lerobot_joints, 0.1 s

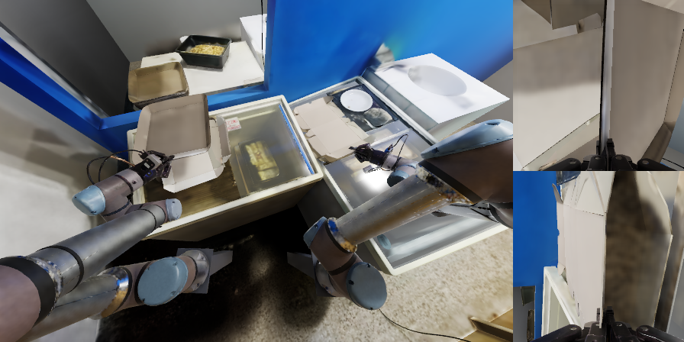R joints 35 -53 111 -136 -24 168, 618 -531 44, 70 60 -39, -30 -25 -92, 2. L joints 100 -90 149 -206 -113 85, 447 416 200, 82 -25 -51, 56 19 81, 3. Camera 99 15 749, 46 2 -89, 2 -100 -1
{"right_j1.pos": 35.2, "right_j2.pos": -52.5, "right_j3.pos": 110.8, "right_j4.pos": -136.2, "right_j5.pos": -23.7, "right_j6.pos": 168.0, "right_grip.pos": 3, "left_j1.pos": 100.4, "left_j2.pos": -89.5, "left_j3.pos": 149.3, "left_j4.pos": -206.3, "left_j5.pos": -112.7, "left_j6.pos": 84.7, "left_grip.pos": 3}

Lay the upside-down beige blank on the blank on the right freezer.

{"right_j1.pos": 35.3, "right_j2.pos": -52.0, "right_j3.pos": 112.2, "right_j4.pos": -138.4, "right_j5.pos": -23.8, "right_j6.pos": 168.2, "right_grip.pos": 0, "left_j1.pos": 100.4, "left_j2.pos": -89.5, "left_j3.pos": 149.3, "left_j4.pos": -206.3, "left_j5.pos": -112.7, "left_j6.pos": 84.7, "left_grip.pos": 0}
